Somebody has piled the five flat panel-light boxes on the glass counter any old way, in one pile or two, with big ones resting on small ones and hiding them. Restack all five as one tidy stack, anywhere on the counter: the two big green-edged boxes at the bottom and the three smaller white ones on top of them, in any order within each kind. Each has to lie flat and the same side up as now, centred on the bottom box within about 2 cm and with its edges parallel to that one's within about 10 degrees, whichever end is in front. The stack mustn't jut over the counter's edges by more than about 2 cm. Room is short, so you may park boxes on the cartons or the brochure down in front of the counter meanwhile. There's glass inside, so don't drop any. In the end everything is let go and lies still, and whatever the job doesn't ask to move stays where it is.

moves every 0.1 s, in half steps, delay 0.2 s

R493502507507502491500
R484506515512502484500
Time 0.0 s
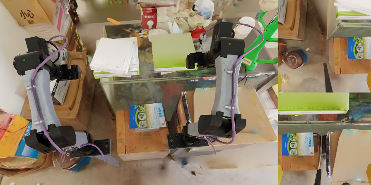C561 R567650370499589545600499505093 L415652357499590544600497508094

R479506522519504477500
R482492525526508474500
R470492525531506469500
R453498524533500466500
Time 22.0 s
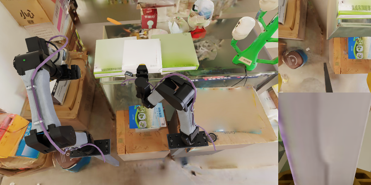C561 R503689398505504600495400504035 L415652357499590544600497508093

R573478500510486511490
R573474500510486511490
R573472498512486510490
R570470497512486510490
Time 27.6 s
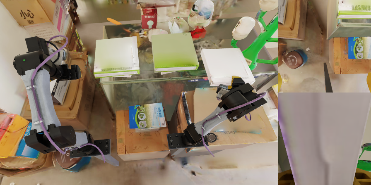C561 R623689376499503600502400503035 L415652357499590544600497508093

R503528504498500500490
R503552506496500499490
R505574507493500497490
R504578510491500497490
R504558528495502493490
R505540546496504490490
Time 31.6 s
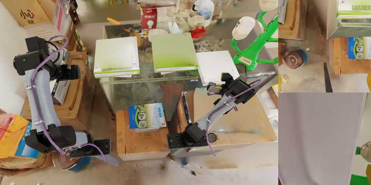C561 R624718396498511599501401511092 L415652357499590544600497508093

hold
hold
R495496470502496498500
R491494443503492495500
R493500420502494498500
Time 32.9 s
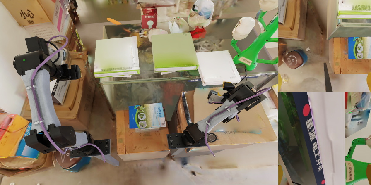C561 R621717379500520598509402520092 L415652357499590544600497508093

R433434509483504497500
R418438517485506496500
R416452522487506496500
R424460520489510498500
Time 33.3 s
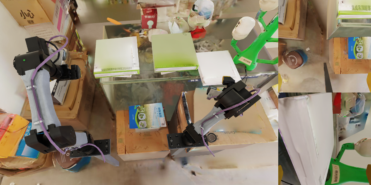C561 R613704379501525597507403525092 L415652357499590544600497508093

R440466516491512497500
R438468516495512497500
R436466516499512496500
R438468516501510496500
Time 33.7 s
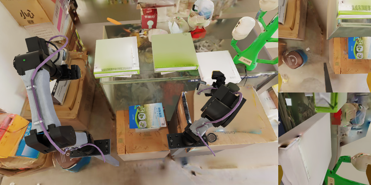C561 R598699383501531595504405531092 L415652357499590544600497508093

R437470514503510495500
R438470516505512495500
R441472513507510495500
R441474513508510497500
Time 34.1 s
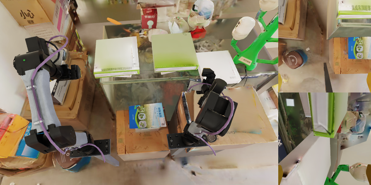C561 R585698386502533594503406533092 L415652357499590544600497508093

R441472513510512496500
R444468515512512496500
R442464515514512496500
R444460517516512497500
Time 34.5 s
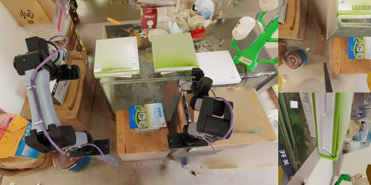C561 R571700388501537593502407537092 L415652357499590544600497508093

R448458516518512499500
R446460517518512499500
R440462520518512501500
R439462522516510501500
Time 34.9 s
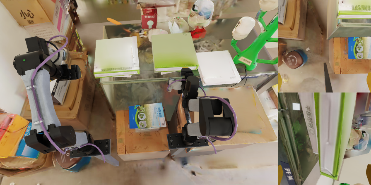C561 R559701389501538592500408538092 L415652357499590544600497508093

R435456525519510503500
R434446529523512504500
R426444530525510506500
R423446526524510508500
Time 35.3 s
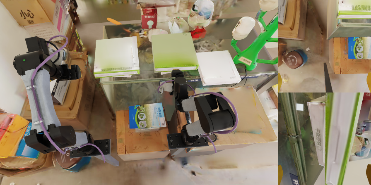C561 R546705388501541591497409541092 L415652357499590544600497508093

R423446526524510508500
R419446525524510510500
R447446525522510511500
R445450523520510511500
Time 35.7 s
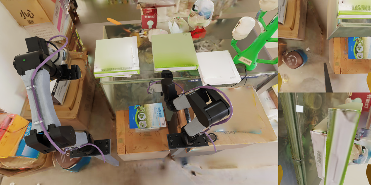C561 R532706388500541591494409541092 L415652357499590544600497508093

R437452522520508511500
R412460520518504511500
R405464515516504510500
R411466516514506510500
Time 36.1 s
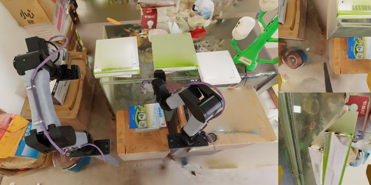C561 R522706389500538592493408538092 L415652357499590544600497508093

R413468514512508510500
R415474512509508509500
R414478510507506507500
R414480510507506505500
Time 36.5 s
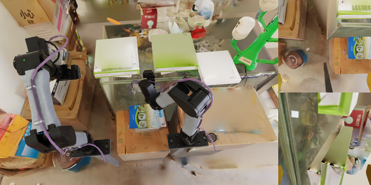C561 R509705389498536593494407536092 L415652357499590544600497508093

R415482512507506503500
R412484510507506503500
R414484510507506503500
R414484510505506503500
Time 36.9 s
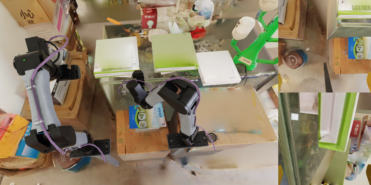C561 R492707390497536593493407536092 L415652357499590544600497508093

R414484510505506503500
R414484510505504503500
R414484510505504505500
R418484509505502505500
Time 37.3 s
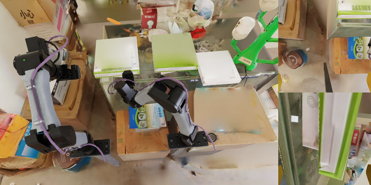C561 R480708391497536593493407535092 L415652357499590544600497508093

R425482510507502505500
R438480508507502505500
R458480519507502505500
R472480529507502507500
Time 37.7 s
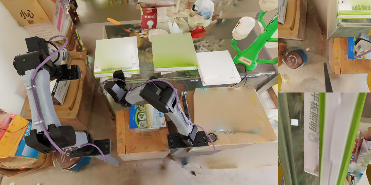C561 R467709392495535593493407535092 L415652357499590544600497508093

R481480533507502507500
R482478529507502507500
R487476530507502507500
R487472532508502509500
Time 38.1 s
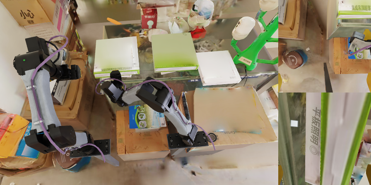C561 R462711393495535594493406535092 L415652357499590544600497508093

R487472532508500509500
R487474532507500507500
R485476533507500507500
R481474531508500509500
